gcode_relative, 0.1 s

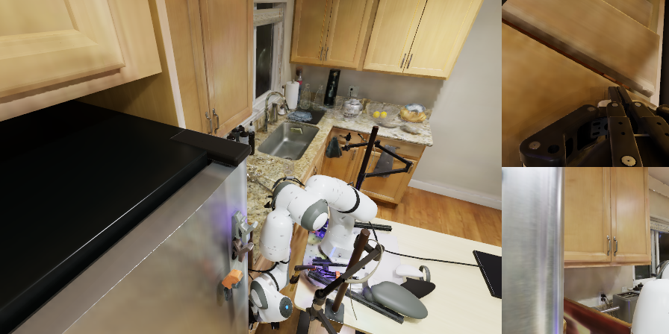R 352 391 -151, 57 -11 -81, -25 92 -29, 0. Camera 125 901 1083, 28 -77 -57, -94 -34 0

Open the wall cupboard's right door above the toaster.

G91 G1 X7.4 Y-0.9 Z-0.3 A-0.1 B-0.4 C0.2 S0.0
